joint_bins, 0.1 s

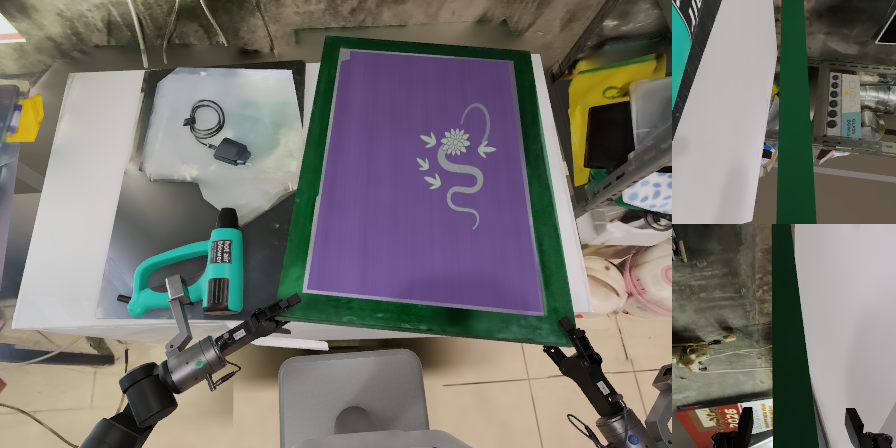R joints -77 4 55 -133 134 52 10, 212 -328 126, 92 37 -15, -17 3 -98, 70. L joints 58 63 -24 -133 -142 32 -8, 286 110 123, 47 -88 -10, 16 -3 99, 31. Camera 184 43 854, 32 -2 -95, -7 -100 0

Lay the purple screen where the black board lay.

128 128 128 128 128 127 129 254 128 128 128 128 128 128 128 0
